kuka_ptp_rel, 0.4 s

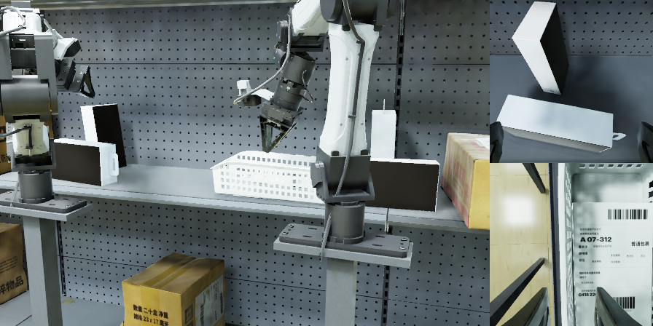R joints 32 83 62 -56 -17 -58, 218 -113 125, 2 36 -93, 100 4 4, 33. L joints 43 27 42 -56 33 25, 185 357 222, 83 3 -56, 5 -100 1, 98. Camera -785 -437 305, 92 35 -21, 35 -94 0

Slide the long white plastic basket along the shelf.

R: PTP_REL {A1 0.34, A2 0.57, A3 -3.33, A4 5.57, A5 0.12, A6 0.21}
R: GRIP(32.3)
